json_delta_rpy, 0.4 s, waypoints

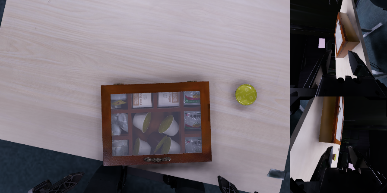R 144 -157 94, 66 72 -22, 17 15 97, 39. L 73 160 91, 69 -69 -21, -19 10 -98, 42. Camera 279 60 738, 1 0 -100, 25 -97 0

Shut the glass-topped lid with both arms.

{"right": {"position": {"x": 5.5, "y": -11.9, "z": 16.3}, "rotation": {"roll": 0.1, "pitch": 0.5, "yaw": -1.0}, "grip": 1.00}, "left": {"position": {"x": -1.3, "y": 10.5, "z": 17.0}, "rotation": {"roll": -0.1, "pitch": -0.3, "yaw": 0.2}, "grip": 1.00}}
